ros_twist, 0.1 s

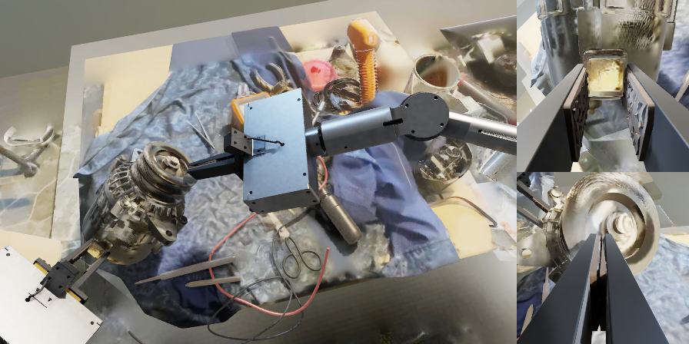R 478 195 165, 23 88 -41, 97 -25 -1, 0. L 419 370 100, 67 -48 -57, -72 -59 -36, 20. Camera 196 187 647, 47 -13 -87, -26 -97 0

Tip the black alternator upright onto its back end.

right_twist: {linear: {x: 0.013, y: -0.016, z: -0.033}, angular: {x: -0.05, y: -0.05, z: 0.01}}
right_gripper: {position: 0.000}
left_twist: {linear: {x: 0.000, y: 0.000, z: 0.000}, angular: {x: 0.00, y: 0.00, z: 0.00}}
left_gripper: {position: 0.000}
